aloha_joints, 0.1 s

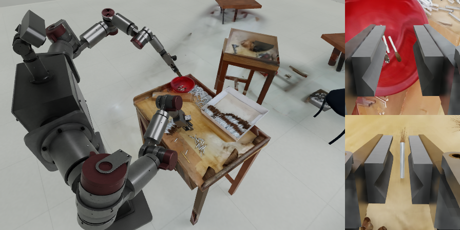R joints 155 -108 -107 -42 -8 79 66, 530 -45 24, 54 3 -84, -34 -91 -25, 12. L joints -15 47 25 -90 -76 51 -64, 625 295 171, 51 -15 -85, -17 -98 7, 21. Camera 96 -659 917, 31 61 -73, 89 -45 0
[-0.270, 0.821, 0.432, -1.576, -1.328, 0.892, -1.116, 0.26, 2.712, -1.880, -1.875, -0.727, -0.141, 1.376, 1.157, 0.15]

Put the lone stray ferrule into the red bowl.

[-0.270, 0.821, 0.432, -1.576, -1.328, 0.892, -1.116, 0.27, 2.732, -1.876, -1.863, -0.779, -0.138, 1.445, 1.138, 0.21]
